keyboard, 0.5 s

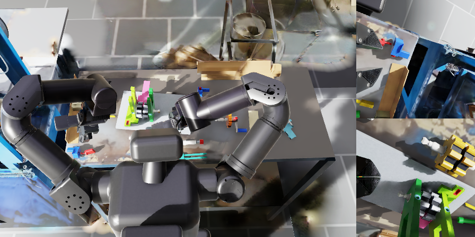R -29 1159 710, -25 82 52, -34 -58 74, 0. L -400 1122 605, -45 89 12, -29 -27 92, 31. Camera 1276, 0 85 52, 100 0 0

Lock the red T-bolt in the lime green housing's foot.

L> d45 f41 s4 k15 e5 j2 x1
